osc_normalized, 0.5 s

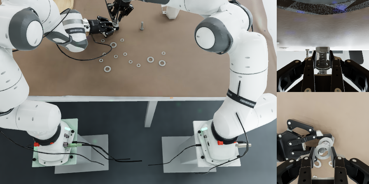R 560 103 78, -13 33 -94, 31 -88 -35, 35. L 558 112 21, 38 -83 -41, 91 41 1, 31. Camera -219 6 985, 37 -2 -93, 0 -100 2

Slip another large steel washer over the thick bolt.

[-0.007, 0.023, -0.032, 0.000, 0.000, 0.000, 1.00, 0.000, 0.000, 0.000, 0.000, 0.000, 0.000, 1.00]
